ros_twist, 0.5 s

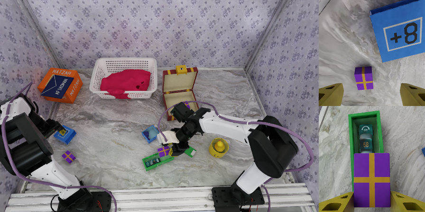R 187 -36 75, -20 50 -84, 96 27 -6, 34. L 242 459 89, -4 -15 -99, 74 -67 7, 58. Camera -122 35 848, 57 -4 -82, -4 -100 2

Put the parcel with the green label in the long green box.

right_twist: {linear: {x: -0.006, y: -0.003, z: -0.016}, angular: {x: -0.03, y: 0.04, z: -0.03}}
right_gripper: {position: 0.023}
left_twist: {linear: {x: -0.001, y: -0.005, z: 0.001}, angular: {x: 0.00, y: -0.01, z: -0.02}}
left_gripper: {position: 0.058}
